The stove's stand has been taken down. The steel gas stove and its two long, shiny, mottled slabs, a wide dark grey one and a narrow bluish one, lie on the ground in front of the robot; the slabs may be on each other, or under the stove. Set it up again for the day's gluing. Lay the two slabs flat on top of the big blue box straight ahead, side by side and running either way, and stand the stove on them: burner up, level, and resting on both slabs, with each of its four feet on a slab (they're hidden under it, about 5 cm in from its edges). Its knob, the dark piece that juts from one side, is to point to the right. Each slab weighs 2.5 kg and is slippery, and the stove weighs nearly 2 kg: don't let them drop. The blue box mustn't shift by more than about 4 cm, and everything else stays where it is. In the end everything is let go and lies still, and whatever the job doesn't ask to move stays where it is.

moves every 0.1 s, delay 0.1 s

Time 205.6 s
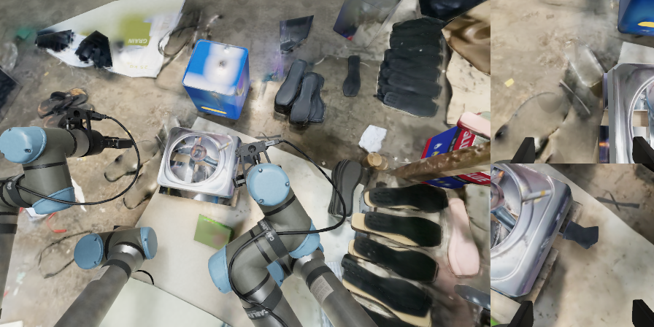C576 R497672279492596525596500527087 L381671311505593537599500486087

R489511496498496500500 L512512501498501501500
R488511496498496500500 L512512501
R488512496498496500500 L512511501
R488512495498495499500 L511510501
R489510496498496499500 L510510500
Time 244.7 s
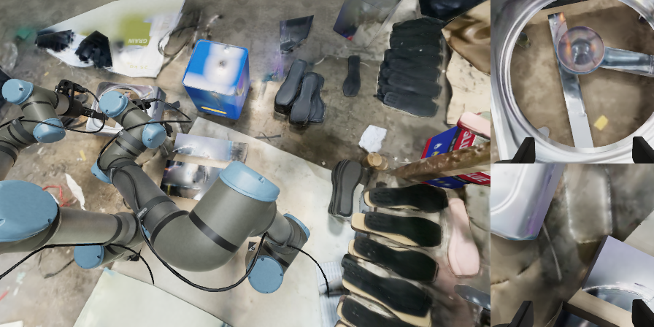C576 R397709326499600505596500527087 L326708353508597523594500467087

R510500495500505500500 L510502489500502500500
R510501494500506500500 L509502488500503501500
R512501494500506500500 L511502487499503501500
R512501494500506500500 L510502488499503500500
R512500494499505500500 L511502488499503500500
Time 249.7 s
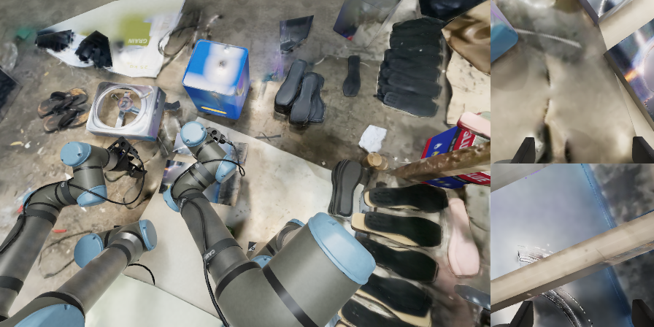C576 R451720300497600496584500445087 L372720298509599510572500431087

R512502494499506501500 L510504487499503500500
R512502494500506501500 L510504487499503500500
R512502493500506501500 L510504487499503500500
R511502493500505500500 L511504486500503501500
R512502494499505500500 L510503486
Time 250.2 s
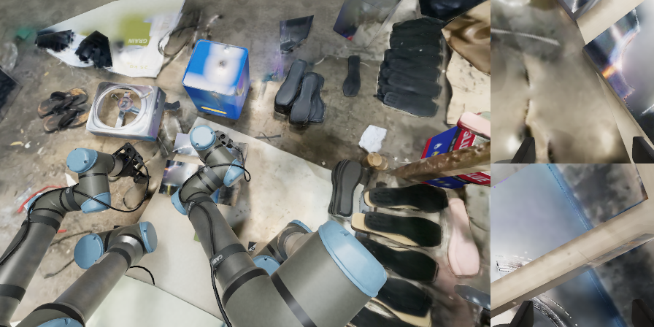C576 R456721297496600495579500439087 L376722293510599509569500428087

R511502495499505500500 L509503488499502500500
R511503495500505500500 L509504489499502500500
R510504494500505501500 L510505488499503500500
R511504494500505501500 L510505487500503501500
R511504494500506501500 L510505488500503500500
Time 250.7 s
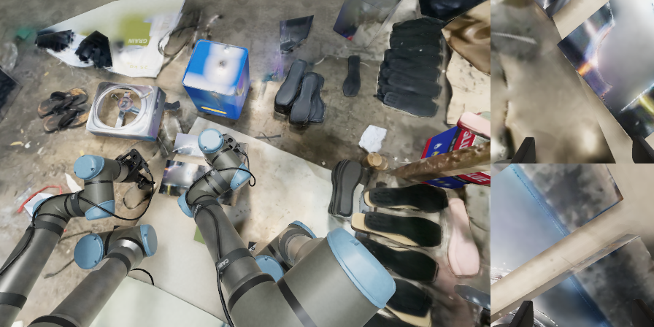C576 R462723294495600494573500432087 L381724286509599508566500425087

R512504494500506500500 L510505488499502500500
R512504494500505500500 L510505488499502500500
R511504494500505500500 L510505487499502501500
R509503495500504501500 L508505488
R508503496500504501500 L507504490500502500500
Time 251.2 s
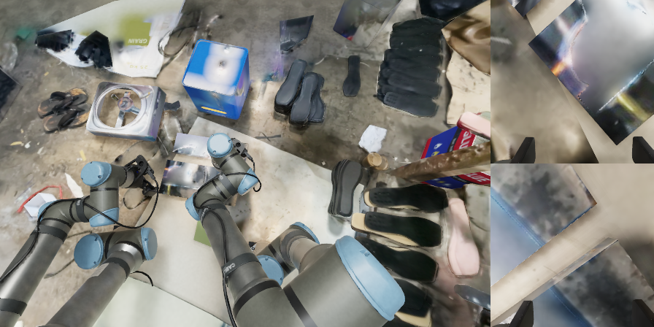C576 R467725292494600494567500426087 L385726281508599507563500422087

R508503496500504501500 L506504492
R508503496500504500500 L507504492500502500500
R507503496500503500500 L507504493499502501500
R506502497500503500500 L506503493
R505502497 L505503494
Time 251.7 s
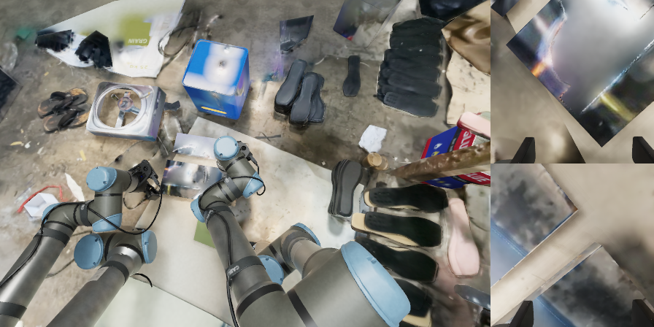C576 R470727290493600494564500423087 L388728278508600506560500420087

R505502498500502500500 L504502495500501500500
R504502498500502500500 L503502495
R504502498 L503502496
R503501497500502500500 L503502496
R503501498 L503502496
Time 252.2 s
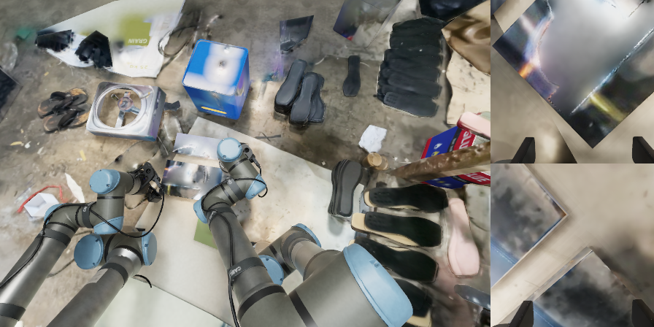C576 R472728290493600494561500421087 L389728276508599506559500420087

R503500498500502501500 L502502496500501500500
R502501499 L502501498
R502500499 L502501498
R501501499 L502501498
R502501498500501500500 L501502497
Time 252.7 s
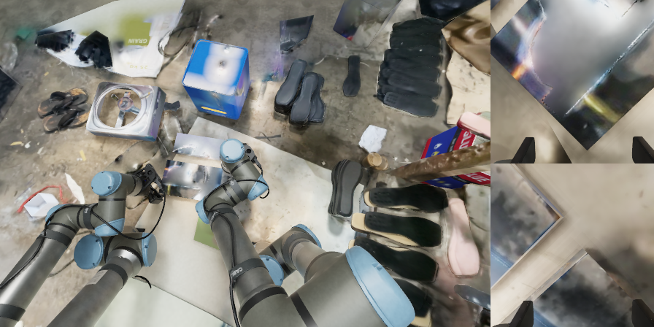C576 R473728289492600494560500420087 L390729275508599506558500419087

R502501498 L501502497
R502500499 L502501497
R502500499500501500500 L502501498499501500500
R502500499 L502501498
R502501498 L501501498
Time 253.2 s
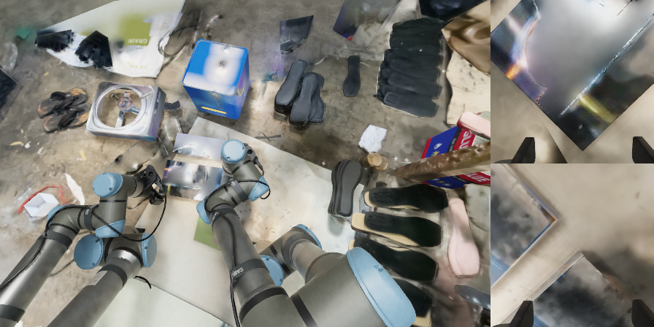C576 R474729289492600494559500419087 L391730274508600505558500418087

R501501499500501500500 L502501498
R501501499 L502501498
R502500499 L502501497
R502500499500501500500 L501501498
L501501498
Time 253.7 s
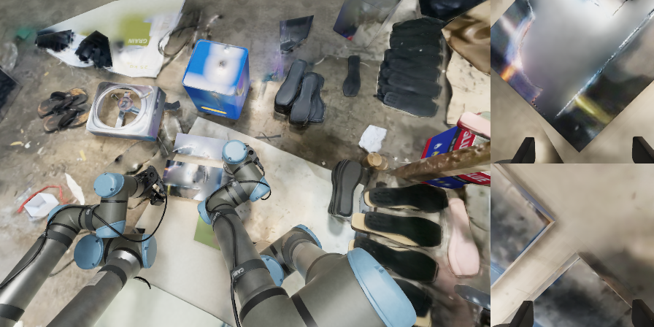C576 R475729288492600494558500419087 L392730273508600505558500418087

hold
hold
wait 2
R501505501 L501505501
R502509503 L502510503
R503514503 L503514503
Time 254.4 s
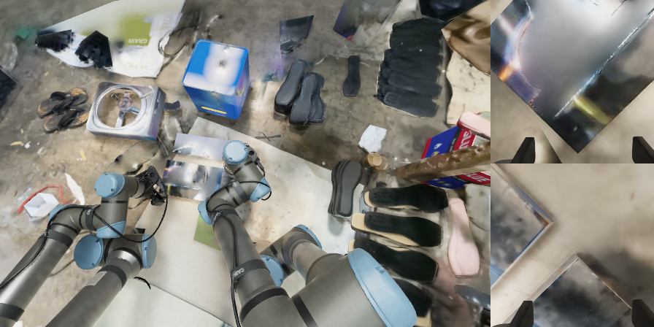C576 R475730289492600494557500418087 L392731273508600505558500418087

R503516503 L502515502
R502517502 L502516501
R502515502 L501515501
R501514501 L501515501
R501515501 L500515500
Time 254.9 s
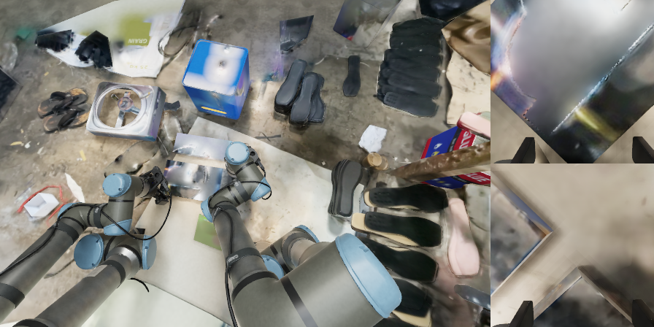C576 R476737289492600494557500418087 L393738274508600505558500418087

R500517501 L500516500
R500515500 L500514499
R500514500 L500513500
R500513500 L500513500
R500509500 L500509500
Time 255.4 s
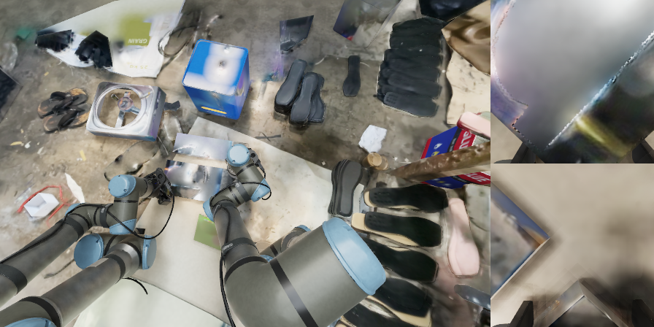C576 R476743290492600494557500418087 L393744274508600505558500418087

R501502500500500500495 L500502499500500500495
R501497500500500500495 L500496499500500500494
R501496500500500500489 L500496499500500500490
R500497501500500500494 L500497500500500500494
R499497501500500500489 L500497501500500500489
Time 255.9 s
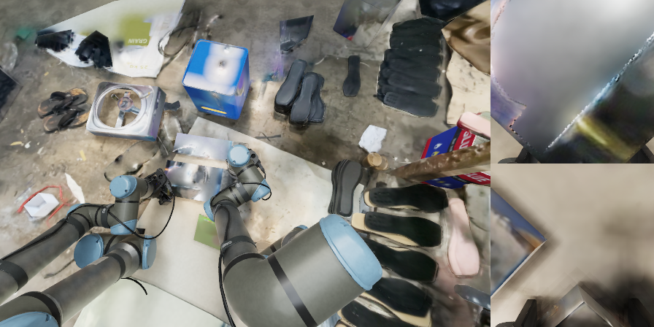C576 R477744289492600494557500418078 L393745274508600505558500418077

R499497501500500500493 L500497501500500500494
R498497501500500500488 L501497502500500500489
R498497502501500501489 L501497502501501500492
R497498502501500501485 L502498502501501499488
R497498502501500501485 L501497502501501499489
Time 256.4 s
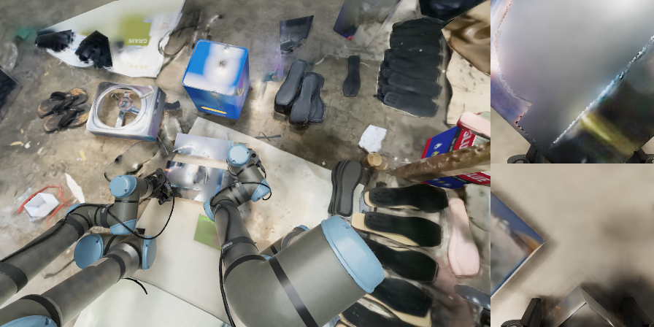C576 R477743289493600494557499418075 L392744273507600505557500418071

R496498502500499501479 L502498501500500499483
R497498502500499501480 L502498501500500499484
R497497501500499501474 L502498503501500499479
R497498501500500501474 L502498503501500499479
R496497501501500501469 L502497503501500499474
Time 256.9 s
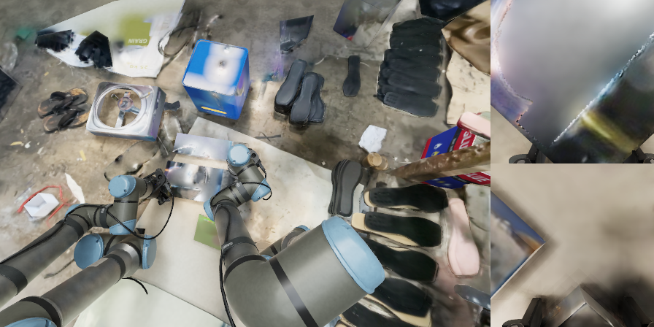C576 R477743289493600494558499418074 L392744273507600505557500418069

R496497502501500501469 L502497502501500499474
R496496502501500501469 L502496502501500499474
R496495502 L502495502
R497493502 L502494502
R496491502 L502492503
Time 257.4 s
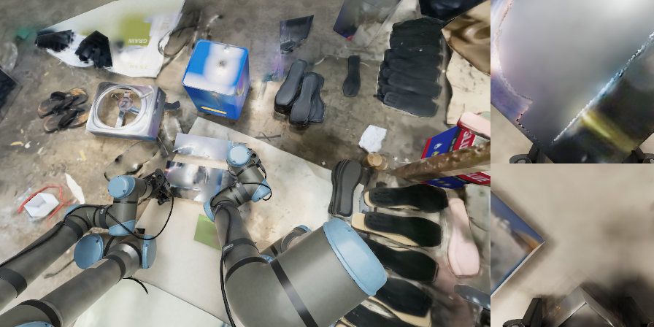C576 R477743289493600494557499418074 L392743273507600505558500418069

R496489502 L502490503
R496488502 L502489503
R496487503 L502488503
R497487503 L502489503
R497487503 L502488503
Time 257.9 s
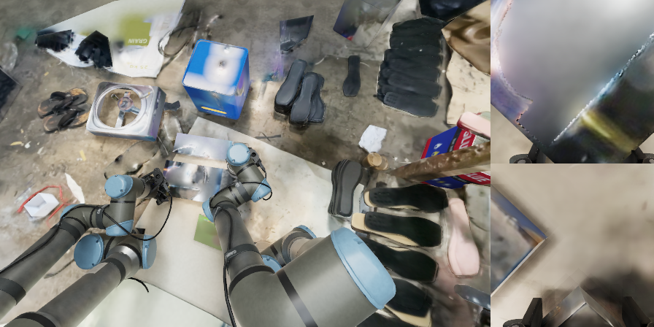C576 R477738289493600494557499418073 L392739273507600505558500418069

R497487502 L502489503
R496488502 L502489503
R496489502 L502490503
R496493502 L502493503
R496496502 L502496503
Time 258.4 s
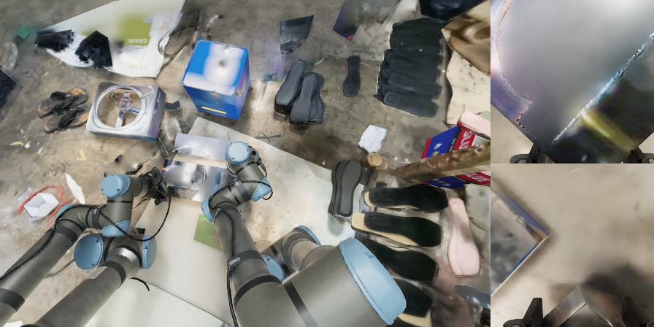C576 R477734289493600494557499418073 L392736273507600505558500418068

R496498502 L502498503
R496498502 L502498503
R496498502 L502498503
R496498502 L502498503
R496498502 L502498503
R496498502 L502498503
R496498502 L502498503
R496498502 L502498503
R496498502 L502497503
R496498502 L502497503
R496498502 L502498503
R496498502 L502498503
R496498502 L502498503
R496498502 L502498503
R496498502 L502498503
R496495503 L502495504
R497493504 L502493505
R497493504 L502493505
R497496503 L503495504
R497495502 L503495504
